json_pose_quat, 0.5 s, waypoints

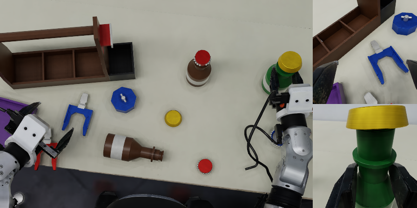R 407 -232 86, 98 18 -12, 18 -98 -1, 34. L 255 236 77, 78 -36 -51, -50 -85 -16, 82. Camera 80 3 967, 25 3 -97, 11 -99 0
{"right": {"position": [0.407, -0.232, 0.086], "rotation": [0.062, -0.745, -0.064, -0.662], "gripper": 0.034}, "left": {"position": [0.255, 0.236, 0.077], "rotation": [0.061, 0.826, -0.266, 0.493], "gripper": 0.082}}

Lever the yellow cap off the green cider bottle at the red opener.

{"right": {"position": [0.417, -0.125, 0.157], "rotation": [-0.140, -0.689, -0.279, -0.654], "gripper": 0.000}, "left": {"position": [0.255, 0.236, 0.078]}}
